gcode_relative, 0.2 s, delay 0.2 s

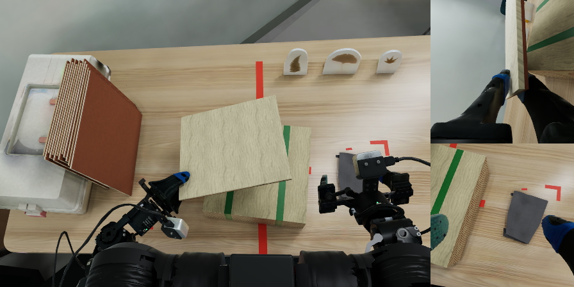R 231 -186 174, 73 11 -67, 14 -99 0, 94. L 240 152 155, 71 -70 -5, -27 -20 -94, 5. Camera 1 5 928, 37 10 -92, 2 -99 -11

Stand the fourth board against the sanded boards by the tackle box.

T1 G91 G1 X0.0 Y0.0 Z0.0 A0.0 B0.0 C0.0 S94.3
T2 G91 G1 X-0.2 Y10.6 Z8.7 A-4.3 B5.5 C4.7 S0.0
